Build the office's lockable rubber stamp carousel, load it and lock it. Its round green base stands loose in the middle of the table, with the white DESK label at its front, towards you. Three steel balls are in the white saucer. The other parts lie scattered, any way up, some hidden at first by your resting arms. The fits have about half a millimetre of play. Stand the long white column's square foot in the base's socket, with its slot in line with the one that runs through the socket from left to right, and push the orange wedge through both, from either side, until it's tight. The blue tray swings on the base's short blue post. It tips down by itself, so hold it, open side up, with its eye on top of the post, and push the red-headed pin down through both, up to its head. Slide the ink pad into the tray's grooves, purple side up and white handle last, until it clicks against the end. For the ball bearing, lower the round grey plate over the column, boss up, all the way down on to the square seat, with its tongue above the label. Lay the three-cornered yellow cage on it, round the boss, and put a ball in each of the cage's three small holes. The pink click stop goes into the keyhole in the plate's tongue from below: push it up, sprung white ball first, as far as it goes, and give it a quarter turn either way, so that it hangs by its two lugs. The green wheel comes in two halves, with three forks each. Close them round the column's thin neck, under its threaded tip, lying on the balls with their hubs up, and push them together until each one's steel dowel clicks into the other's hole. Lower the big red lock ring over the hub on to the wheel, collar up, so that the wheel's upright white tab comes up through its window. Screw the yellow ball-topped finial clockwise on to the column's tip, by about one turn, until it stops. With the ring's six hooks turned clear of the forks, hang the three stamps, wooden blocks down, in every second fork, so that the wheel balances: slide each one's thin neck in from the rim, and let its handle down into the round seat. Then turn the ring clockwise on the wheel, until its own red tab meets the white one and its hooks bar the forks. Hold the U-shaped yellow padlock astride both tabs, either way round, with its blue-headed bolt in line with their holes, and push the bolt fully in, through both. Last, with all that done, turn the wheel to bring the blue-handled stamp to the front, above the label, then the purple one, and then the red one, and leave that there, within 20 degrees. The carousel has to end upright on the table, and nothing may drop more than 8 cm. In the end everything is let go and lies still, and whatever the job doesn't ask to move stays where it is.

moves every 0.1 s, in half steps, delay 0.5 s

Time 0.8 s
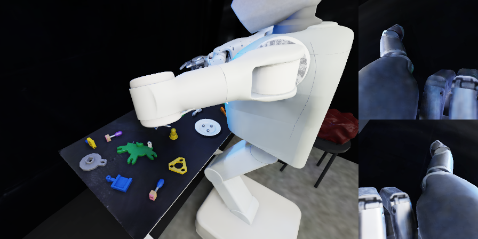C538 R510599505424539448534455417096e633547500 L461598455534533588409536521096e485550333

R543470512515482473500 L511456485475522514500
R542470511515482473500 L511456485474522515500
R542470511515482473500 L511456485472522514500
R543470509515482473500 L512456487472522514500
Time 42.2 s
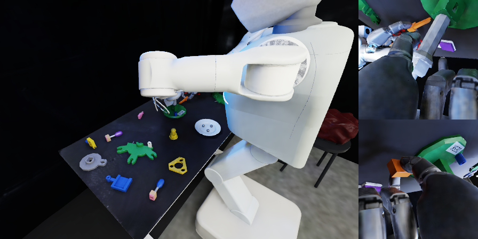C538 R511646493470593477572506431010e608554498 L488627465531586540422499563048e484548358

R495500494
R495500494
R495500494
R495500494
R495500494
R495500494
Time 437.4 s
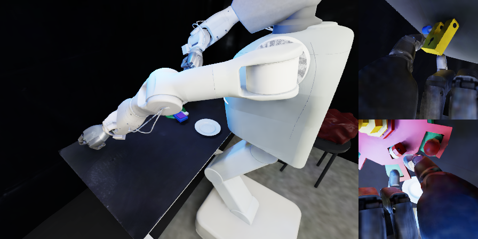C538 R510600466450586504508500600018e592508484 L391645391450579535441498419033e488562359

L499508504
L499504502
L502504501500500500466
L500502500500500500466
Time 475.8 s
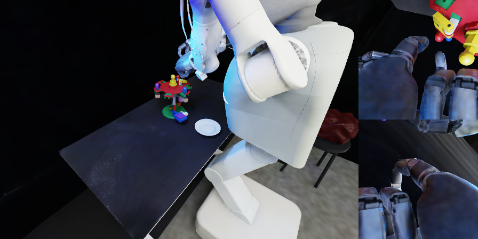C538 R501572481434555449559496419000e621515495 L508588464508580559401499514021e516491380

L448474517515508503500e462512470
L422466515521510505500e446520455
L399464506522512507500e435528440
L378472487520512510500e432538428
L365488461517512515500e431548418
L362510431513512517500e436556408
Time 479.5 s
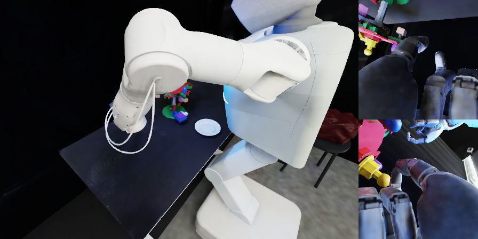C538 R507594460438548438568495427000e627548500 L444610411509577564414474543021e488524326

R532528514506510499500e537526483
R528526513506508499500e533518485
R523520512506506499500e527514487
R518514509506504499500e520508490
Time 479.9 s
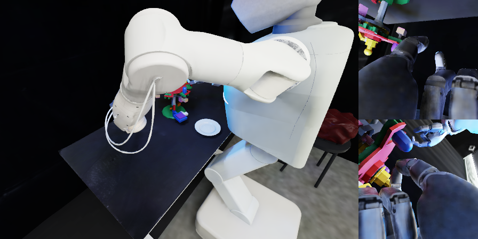C538 R513601460433547443565499424000e635559497 L444610411509577564414474543021e488524326

R511510505e512504494
R503504502e504502498
hold
hold
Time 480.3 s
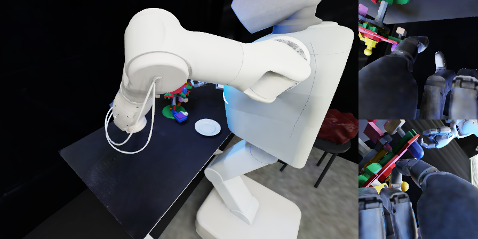C538 R519607463430550449560503420000e643565494 L444610411509577564414474543021e488524326

hold
hold
R494508495
R485514489
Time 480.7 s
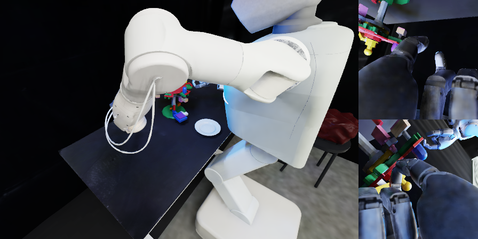C538 R521608464429551451559504419000e645566493 L444610411509577564414474543021e488524326

R481514486
R484510491
R486510495500494500500
R484514495500490500500
R490510507498486499500
R499502522498484499500
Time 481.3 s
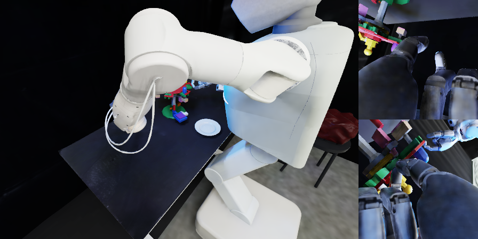C538 R519610463429551451559504419000e643567493 L444610411509577564414474543021e488524326

R502500524500490500500
R501500523500494500500
R501500526500494500500
R500500527500494500500
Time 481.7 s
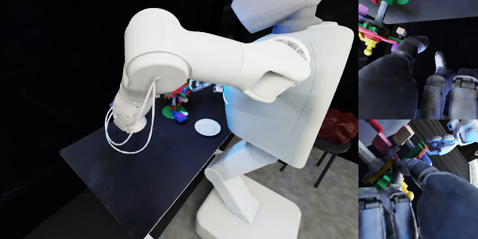C538 R516613462432551447563504423000e640570493 L444610411509577564414474543021e488524326

R497500528500494500500
R494498528500494500500
R495498526499494502500
R493500527499494502500
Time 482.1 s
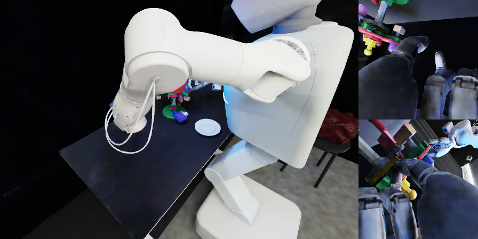C538 R516613467437551442569504428000e640568493 L444610411509577564414474543021e488524326

R491500526500492500500
R489498525500492500500
R488498523500492500500
R486498522500492500500
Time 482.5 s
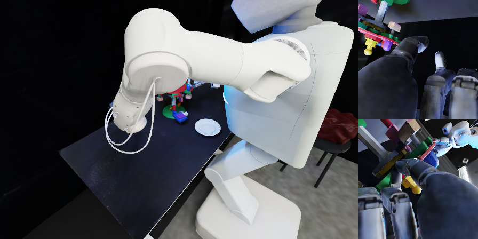C538 R516613473439551439572504431000e639568494 L444610411509577564414474543021e488524326

R487498521498494499500
R491498513
R490500510500496500500
R489500512499494502500
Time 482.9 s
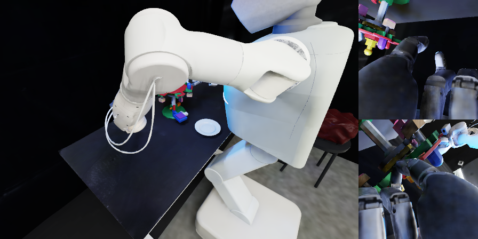C538 R514613478443551436576504436000e636568494 L444610411509577564414474543021e488524326

R488498513
R489498512500496500500
R490498510
R491500508500496500500
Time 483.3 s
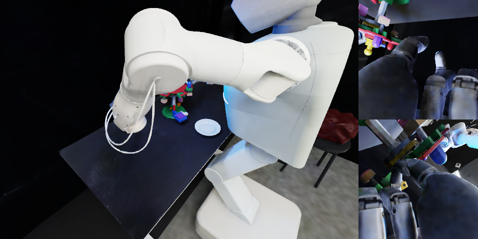C538 R512613482446551433579504439000e633568494 L444610411509577564414474543021e488524326

R491500506
R491500506500496500500
R494500505
R494500505
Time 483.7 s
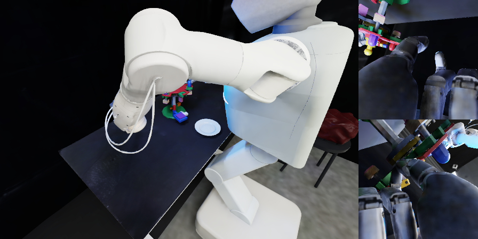C538 R510613485448551432581504441000e629569495 L444610411509577564414474543021e488524326

R494500505500498500500
R493498502500496500500
R496498502
R496500502
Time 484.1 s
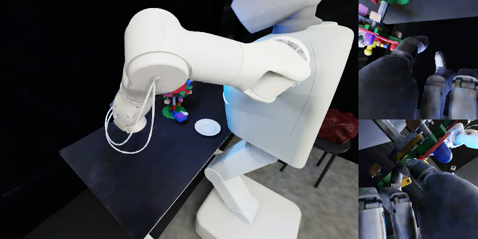C538 R508613487449551430582504443000e626569495 L444610411509577564414474543021e488524326

R495500504500498500500
R493500502
R492500504500496500500
R495500504
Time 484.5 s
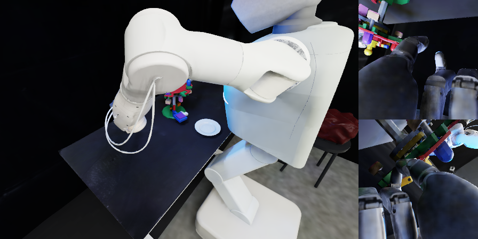C538 R507613488451551430583504444000e624569495 L444610411509577564414474543021e488524326

R493500502e494512495
R493500502500498500500e492512494
R495500504
hold
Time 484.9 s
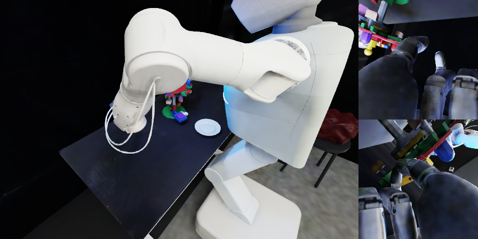C538 R506613489452551429584504446000e623570494 L444610411509577564414474543021e488524326

hold
hold
hold
R510496500500506500500
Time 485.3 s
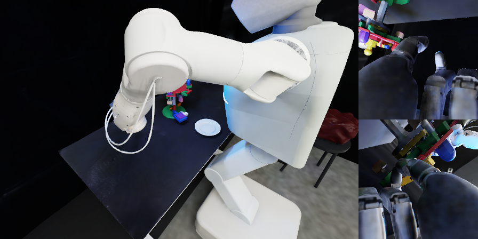C538 R505613490453551428585504447000e621571494 L444610411509577564414474543021e488524326

R519492504500512500500
R521492508500514500500
R524484518501512498500
R530476530502508497500
R517482520511508488500
R502492504520512480500
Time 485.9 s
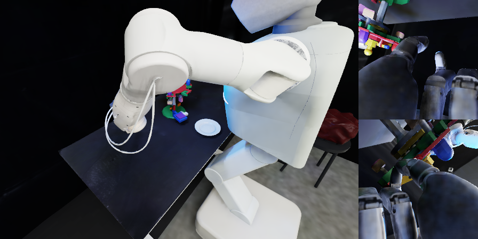C538 R506612489451551429583504445000e623571494 L444610411509577564414474543021e488524326

R497494498521512478500
R496494499521510478500
R495494496522510477500
R495494496522512477500
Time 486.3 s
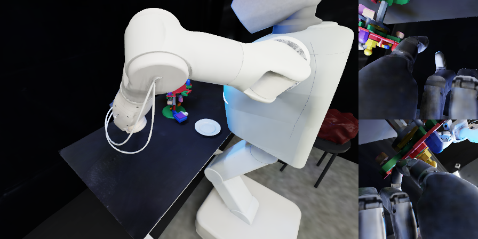C538 R511609493447554435579503439000e630567495 L444610411509577564414474543021e488524326

R495494496521510478500
R495494494519510477500
R495494494521510475500
R495494494522510477500
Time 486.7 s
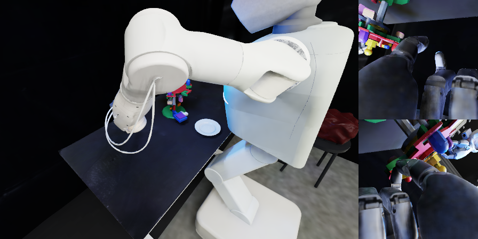C538 R510608493453572449574500433000e632563497 L444610411509577564414474543021e488524326

R494494495522510477500
R492494494521510478500
R495496494511506488500
R497494500e489472505
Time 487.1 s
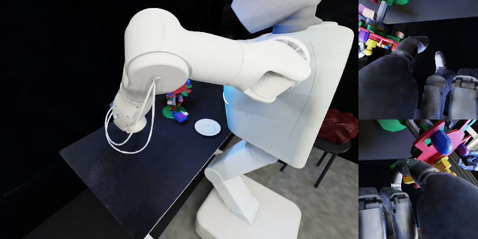C538 R509607492464586465568499427000e629559498 L444610411509577564414474543021e488524326

hold
hold
hold
R497512498
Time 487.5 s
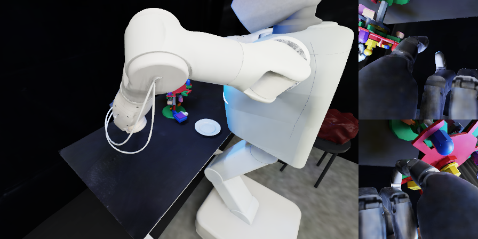C538 R508606491477595480563499422000e621555499 L444610411509577564414474543021e488524326

R494522495
R493526492
R496516495
R495516496499502502500
R492522497e487494501
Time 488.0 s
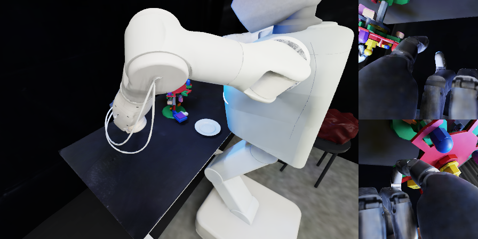C538 R507606491477595481562499422000e620552500 L444610411509577564414474543021e488524326

R492526494e486492499
R483512503502492501500
R477504511500484500500
R486500509500490500500
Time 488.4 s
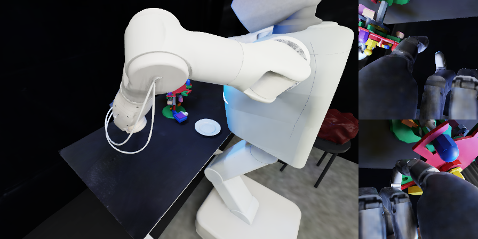C538 R506611490477595481562499421000e618553499 L444610411509577564414474543021e488524326

R485500507500496500500
R478500509
R477500511500496500500
R477500508500494500500e475488497
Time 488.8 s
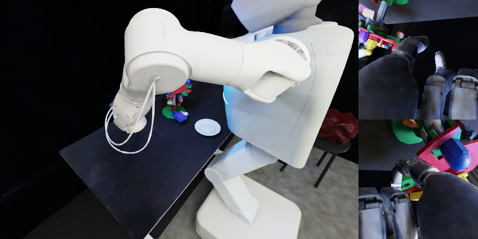C538 R504614490477595480564500424000e615553499 L444610411509577564414474543021e488524326

R475500507e472486497
R474498505500496500500
R473498503500492500500
R474500501500490500500
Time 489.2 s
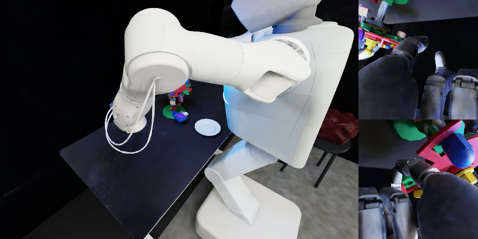C538 R500614492477595479567499426000e612553498 L444610411509577564414474543021e488524326

R477500501500492500500
R476500499500492500500
R471500499502492501500
R474500498502492501500
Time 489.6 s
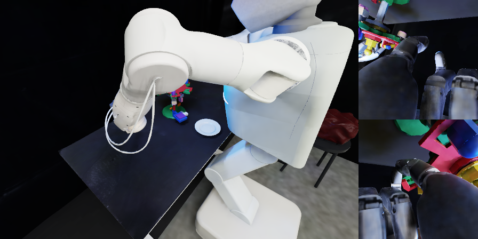C538 R494614494478595478570499428000e606551498 L444610411509577564414474543021e488524326

R475500497500492500500
R476500495500492500500
R478500493500492500500
R485500497
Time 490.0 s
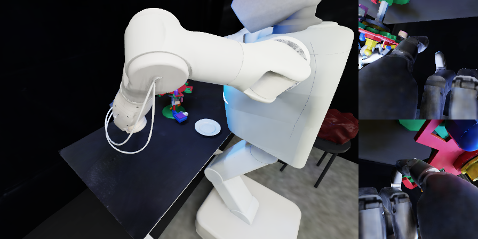C538 R489614494479595477574500433000e601551496 L444610411509577564414474543021e488524326

R488500496500496500500
R486500495
R483500493500496500500
R485500494
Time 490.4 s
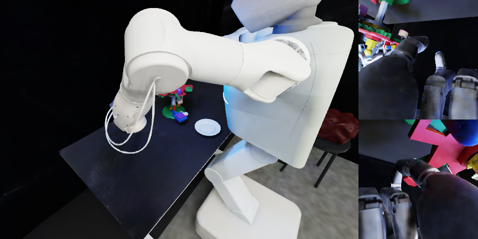C538 R484614494480595476578500437000e596551494 L444610411509577564414474543021e488524326

R489500495501496498500
R489500495
R489500495
R492500494
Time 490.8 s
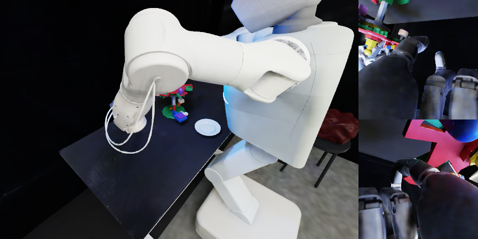C538 R481614493481595475579500439000e592552492 L444610411509577564414474543021e488524326

R494502495500498500500
R494502495
R494500495
R494500495
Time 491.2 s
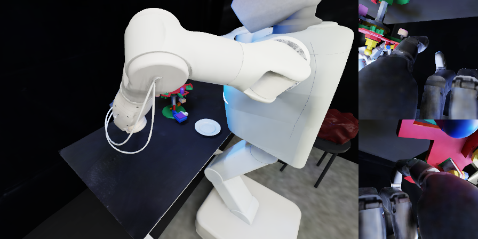C538 R478614492482595475580500441000e589552491 L444610411509577564414474543021e488524326

R497500498
R495500496
R495502496
R494502495
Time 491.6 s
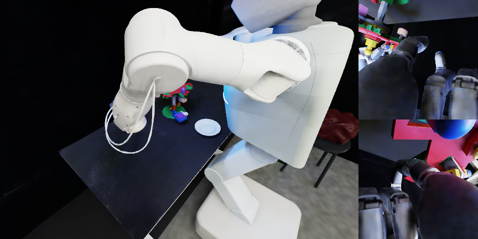C538 R477614491482595475581500441000e587552490 L444610411509577564414474543021e488524326

R494500495
R494500495
R494500495
R494500495
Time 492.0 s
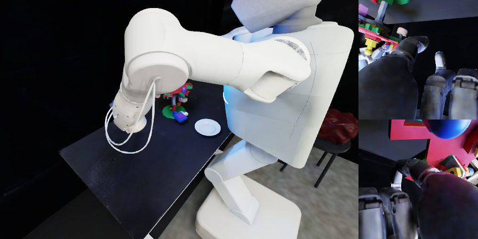C538 R475614491482595475581500441000e586552489 L444610411509577564414474543021e488524326

R498500496
hold
hold
hold
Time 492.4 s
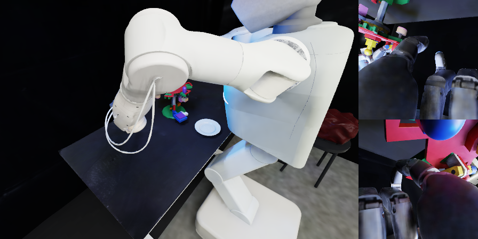C538 R474614490482595475581500441000e585552488 L444610411509577564414474543021e488524326

hold
R511502505500510500500
R521502513500522500500
R519500514500524500500
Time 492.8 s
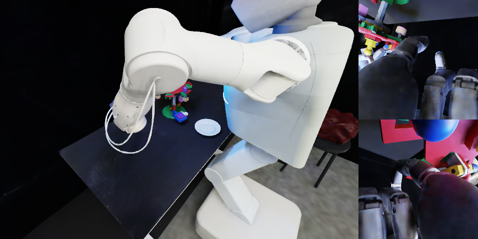C538 R473614489482595475581500441000e585552488 L444610411509577564414474543021e488524326

R521478515500520500500
R525456521500518500500
R526442509497520498500
R525438489495524496500
R541440468490528497500
R557444453484530498500
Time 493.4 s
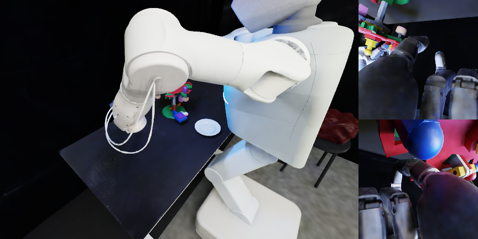C538 R477613491479595478572500431000e589552491 L444610411509577564414474543021e488524326

R547462473490520500500
R530482492496510502500e513436492
R526496492494508501500e512464497
R522492491496506502500
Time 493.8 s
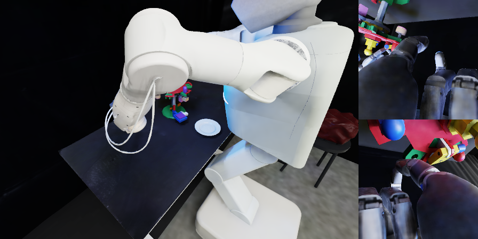C538 R483602490477595478560495420000e595546494 L444610411509577564414474543021e488524326

R524494491494506501500
R524496491494506501500
R524496491496506502500e514470495
R523496492496506502500e510468493
